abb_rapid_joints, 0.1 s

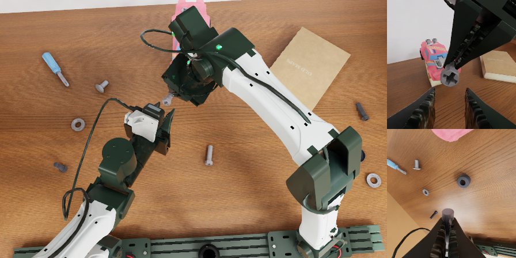R joints 34 115 111 -64 -19 72, 351 64 213, 12 46 -88, -52 -72 -46, 10. L joints -25 63 16 37 6 0, 310 89 196, 86 -49 -16, -49 -87 1, 36. Camera 16 28 886, 33 -1 -94, -5 -100 -1
T_ROB_R: MoveAbsJ [34.4,114.6,111.1,-64.4,-18.9,71.9], vmax, fine, tool0;
T_ROB_R: g_MoveTo 10.2;
T_ROB_L: MoveAbsJ [-24.5,63.1,15.6,37.4,5.5,0.3], vmax, fine, tool0;
T_ROB_L: g_MoveTo 36.4;

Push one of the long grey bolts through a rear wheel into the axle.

T_ROB_R: g_MoveTo 4.0;
T_ROB_L: MoveAbsJ [-25.1,63.8,17.9,37.8,4.5,-0.1], vmax, fine, tool0;
T_ROB_L: g_MoveTo 35.5;
